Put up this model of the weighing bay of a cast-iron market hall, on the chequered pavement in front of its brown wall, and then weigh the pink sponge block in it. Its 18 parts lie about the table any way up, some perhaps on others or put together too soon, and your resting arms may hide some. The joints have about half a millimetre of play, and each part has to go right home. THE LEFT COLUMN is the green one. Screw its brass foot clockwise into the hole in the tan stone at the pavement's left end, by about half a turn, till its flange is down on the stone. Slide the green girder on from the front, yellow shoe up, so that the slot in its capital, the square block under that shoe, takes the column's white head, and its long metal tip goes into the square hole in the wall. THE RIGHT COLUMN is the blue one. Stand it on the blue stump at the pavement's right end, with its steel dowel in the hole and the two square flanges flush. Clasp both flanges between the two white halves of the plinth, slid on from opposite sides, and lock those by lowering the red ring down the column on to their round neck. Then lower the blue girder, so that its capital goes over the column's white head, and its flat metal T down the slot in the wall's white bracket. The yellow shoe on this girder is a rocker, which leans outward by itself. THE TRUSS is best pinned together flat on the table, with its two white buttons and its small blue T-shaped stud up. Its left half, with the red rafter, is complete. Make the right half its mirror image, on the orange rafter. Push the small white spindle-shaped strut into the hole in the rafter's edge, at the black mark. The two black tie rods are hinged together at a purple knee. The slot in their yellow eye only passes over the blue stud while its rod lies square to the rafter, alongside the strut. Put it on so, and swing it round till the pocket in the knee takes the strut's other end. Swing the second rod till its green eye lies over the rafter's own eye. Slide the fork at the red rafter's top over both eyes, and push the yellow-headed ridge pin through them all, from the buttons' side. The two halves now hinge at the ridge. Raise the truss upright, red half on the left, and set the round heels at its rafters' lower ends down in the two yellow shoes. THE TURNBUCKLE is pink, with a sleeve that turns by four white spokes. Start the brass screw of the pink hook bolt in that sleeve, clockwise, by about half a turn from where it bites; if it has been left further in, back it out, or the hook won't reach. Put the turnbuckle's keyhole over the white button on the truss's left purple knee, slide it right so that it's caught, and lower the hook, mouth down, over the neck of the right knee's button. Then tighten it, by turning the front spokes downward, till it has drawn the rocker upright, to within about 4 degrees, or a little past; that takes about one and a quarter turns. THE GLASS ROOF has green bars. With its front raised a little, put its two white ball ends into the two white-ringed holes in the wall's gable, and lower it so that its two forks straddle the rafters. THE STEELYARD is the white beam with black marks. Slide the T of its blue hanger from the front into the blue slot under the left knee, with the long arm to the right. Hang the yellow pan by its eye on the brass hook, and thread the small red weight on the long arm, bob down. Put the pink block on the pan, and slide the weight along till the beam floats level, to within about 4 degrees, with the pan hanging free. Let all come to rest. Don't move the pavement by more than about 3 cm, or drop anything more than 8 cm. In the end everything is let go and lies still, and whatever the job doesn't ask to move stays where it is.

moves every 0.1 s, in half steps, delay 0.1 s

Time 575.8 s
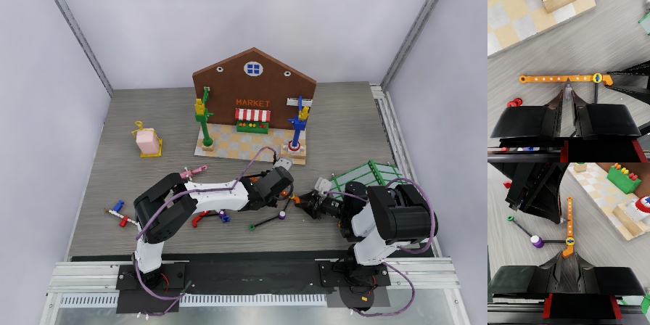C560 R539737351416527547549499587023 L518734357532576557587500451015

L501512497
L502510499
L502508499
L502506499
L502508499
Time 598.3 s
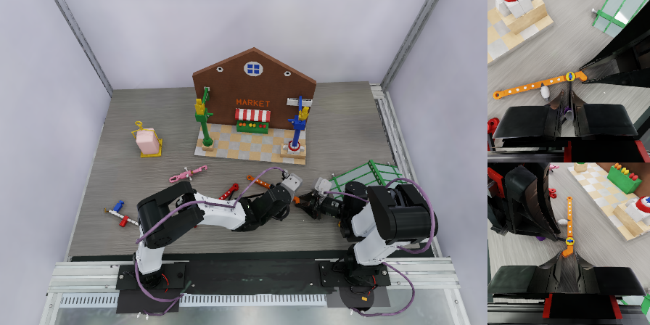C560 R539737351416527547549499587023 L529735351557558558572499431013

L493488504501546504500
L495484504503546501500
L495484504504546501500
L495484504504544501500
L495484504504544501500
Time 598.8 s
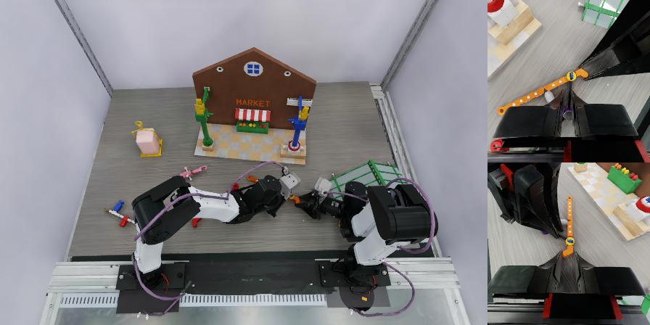C560 R539737351416527547549499587023 L528736352567559545556499417013

L495482504504542501500
L495484504504542501500
L497484503504538501500
L497484503503536501500
L499484503503532501500
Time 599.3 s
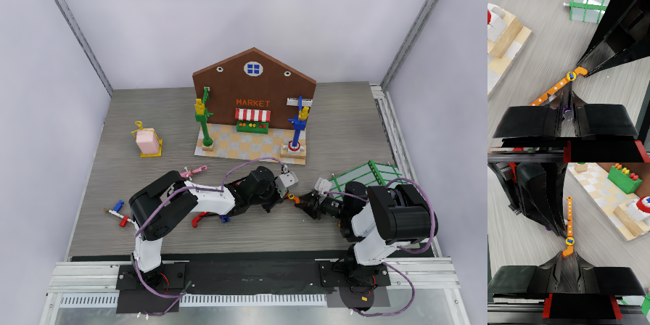C560 R539737351416527547548499588023 L528736353575558531539499408013

L499486504503530501500
L499486504503526501500
L501486504501524502500
L503488503500520500500
L503488503500518500500
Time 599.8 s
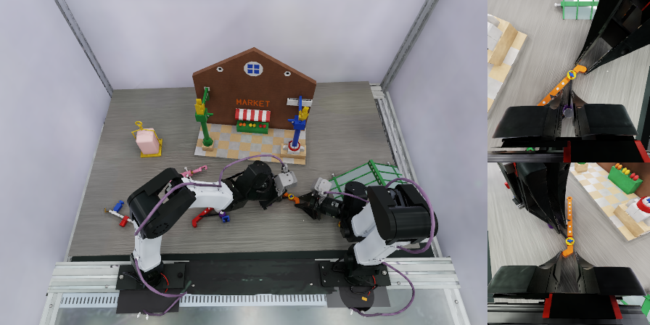C560 R539737351416527546548500588023 L527735354577559523528500404013

L505488503501516497500
L505488503499518498500
L506490504499518498500
L506490504499518498500
L507490502499518498500
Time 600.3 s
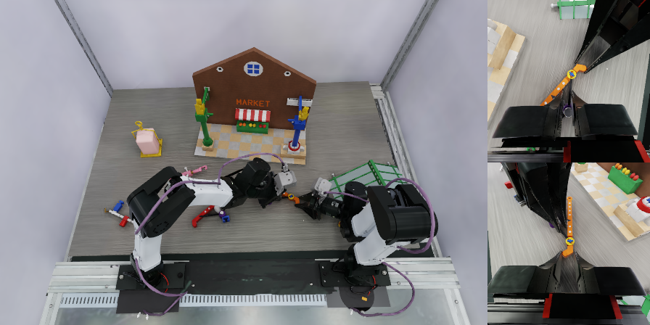C560 R539737351416527546548500588023 L526735354578559519524500403013

L505490503499518498500
L505490503499518498500
L506488504499518498500
L505488503499516498500
L505488503499514498500
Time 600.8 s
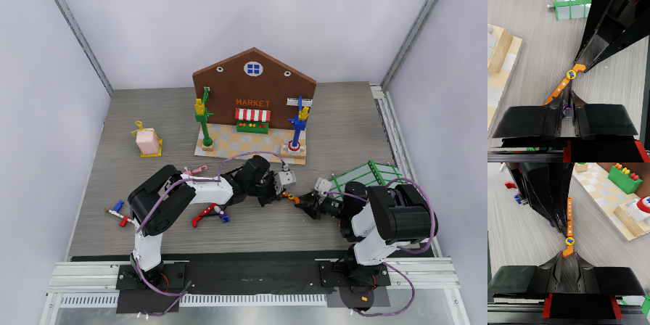C560 R539737351416527547548500588023 L527735354579559515518500402013

L505488503501512497500
L505488503501510497500
L504490505499510498500
L504490505499508498500
L504488505499508498500
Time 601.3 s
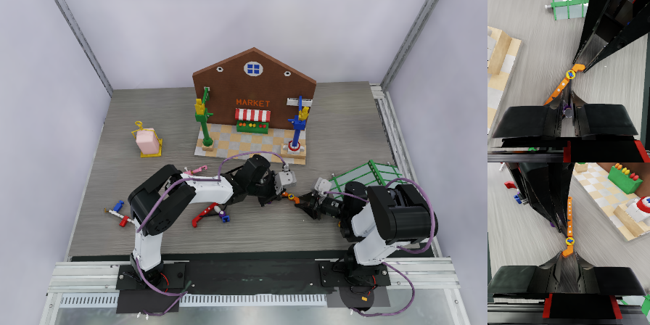C560 R539737351416527547548500588023 L527735354579559514517500401013

L503490503499508498500
L504488505499508498500
L503488503499508498500
L504488505499508498500
L504488505501508497500
L504488505501508497500
L504488505499508498500
L504488505499508498500
L504488505499508498500
L504488505501508497500
L506488504501508497500
L505490503501506497500
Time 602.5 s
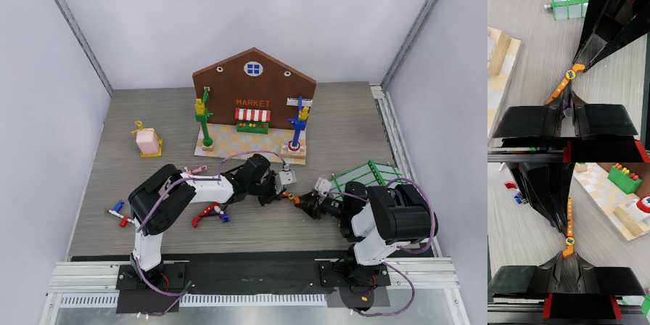C560 R539737351416527547548499588023 L527735354579560513516500401013

L504490501499506498500
L504492501499506498500
L504492501499506498500
L504492501499506498500
L504492501499506498500
L504490501499506498500
L502496499499504498500
L501498496500500500500
L501480496
L500460494
L500440494
L500420494
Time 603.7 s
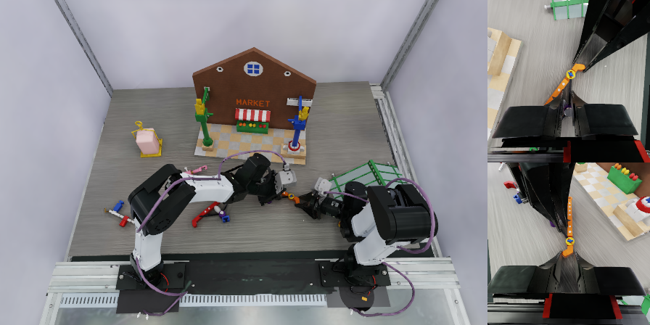C560 R539737351416527547548499587023 L526735354579560513516500401013

L503424497
L508434498502502493500
L505454496503502495500
L504468494
L507466496
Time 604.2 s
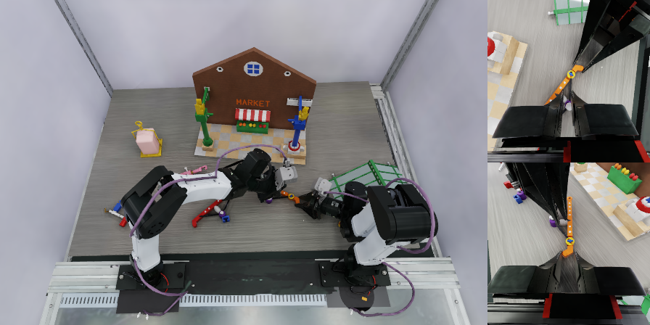C560 R539737351416527547548499587023 L526729355577562513517500401013

L508464498502502493500
L510462497502502493500
L510462499504502492500
L510462497504502492500
L510462499504502492500
L510462499503502491500
L510462499503502491500
L510462499503502491500
L511462496503504491500
L511462496503504491500
L511462496503504491500
L511462496503504491500
L511462496503504491500
L511464496502504493500
L510470497502504493500
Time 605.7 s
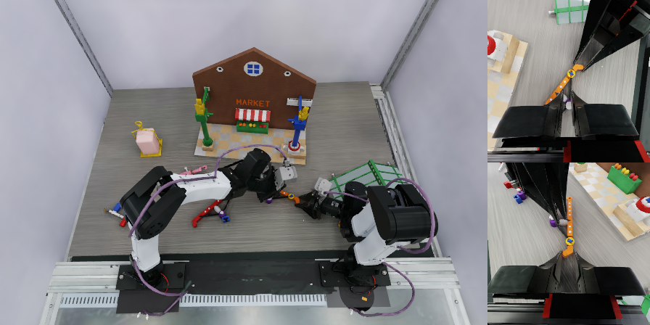C560 R539737351416527547548499587023 L525728355577562514517501401013

L507480496
L505492496
L504494494
L505494496
L489460499496492501487
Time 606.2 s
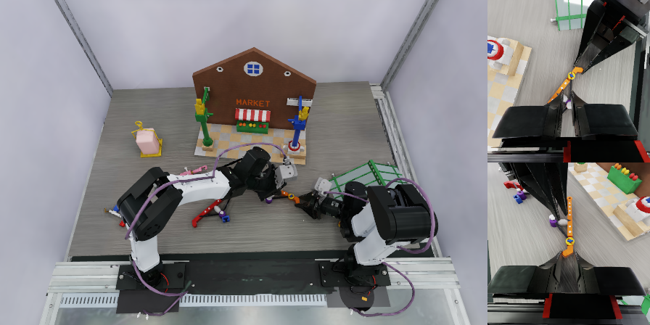C560 R539737351416527547548499587023 L526726355579560514517501401013

L475426502494480502487
L456424508493466504493
L445440513496454506500
L433484515491446511500
L423524514485442518500
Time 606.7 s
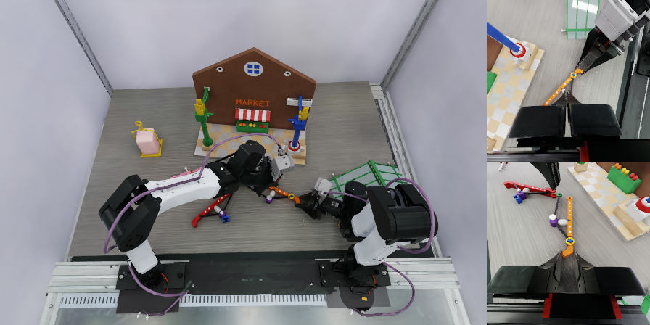C560 R539737351416527547548499587023 L522712356578558525529501404000

L414548513481440521500
L411548512481440521500
L414544513485440519500
L415540517488440516500
L433536513492452513500
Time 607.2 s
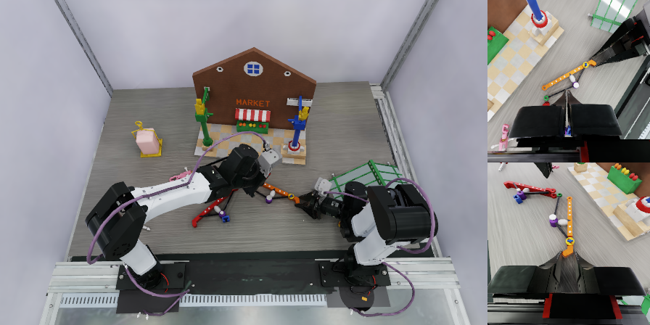C560 R539737351416527547548499587023 L510714358563566542557498418000

L444548510492462513500
L457554510493472511500
L463556508495478510500
L467556509496480508500
L474548510498482507500
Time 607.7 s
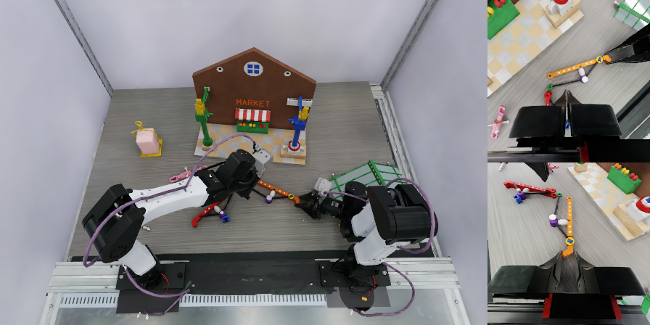C560 R539737351416527547548499587023 L503719358552570549570498428000

L479546513499484504500
L481544512499486504500
L481548512498486507500
L478550511496486508500
L480546511496488508500
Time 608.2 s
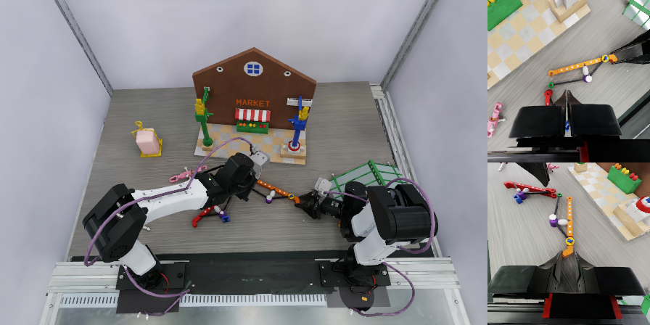C560 R539737351416527547549499587023 L502722359550570552573498432000

L480542509498490507500
L483536507498490507500
L485534507498492507500
L485532507498492507500
L485532507498492507500
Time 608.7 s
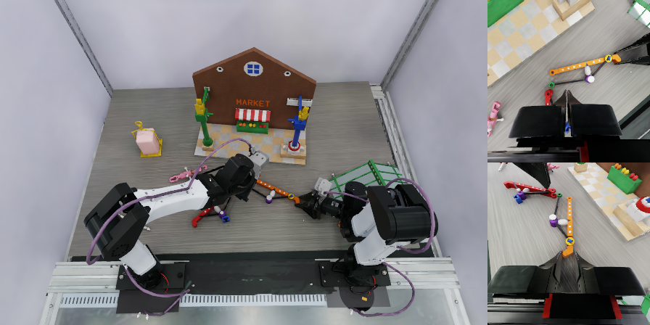C560 R539737351416527547549499587023 L501723359548570553575499433000

L485532507498492507500
L485532507498492507500
L485534507498494507500
L485534507498494507500
L487530504498494507500
L489522504497494505500
L489520504499496504500
L490518503499496504500
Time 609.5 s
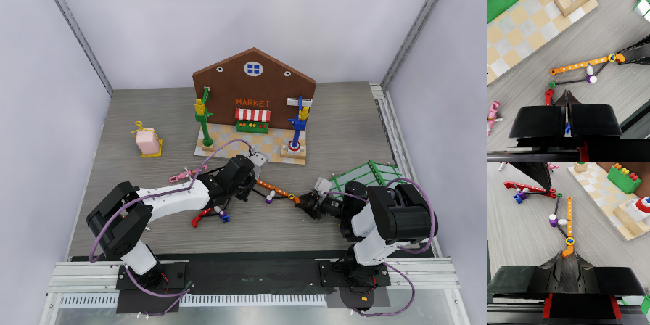C560 R539737351416527547549499587023 L500725360547571553575499434000

L490520503499496504500
L490520503497496505500
L490520503497496505500
L490520503497496505500
L490520503497496505500
L490520503497496505500
L490516503
L492510502
L494504502
L496502499
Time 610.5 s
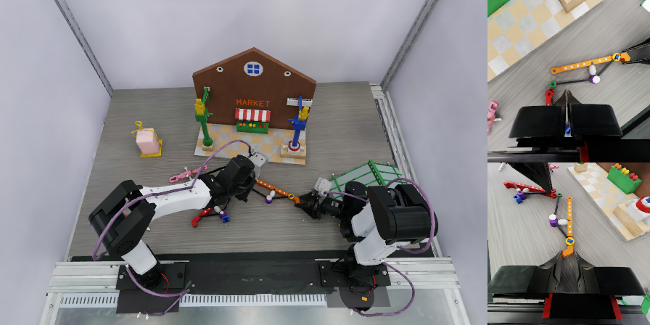C560 R539737351416527547549499587023 L500727360545572553576500435000

L496502499
L497502499
L497502499
L497502499
L497502499
L497502499
L497502499
hold
L497502499
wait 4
L499512503
L497522503
L497522505
L501524504
L506518504
L510516505
